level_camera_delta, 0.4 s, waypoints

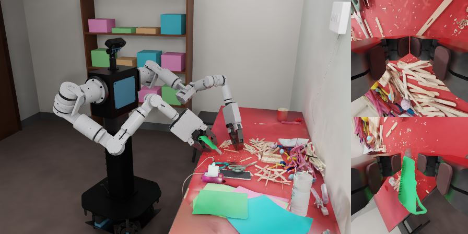R 216 803 1690, 72 68 15, -67 73 -14, 35. L 388 849 1744, 20 85 -49, -19 52 83, 14. Base. Camera 866, 0 34 94, 100 0 0

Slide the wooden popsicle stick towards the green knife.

R492497500518508501499 L500500500500500500499 B500500500
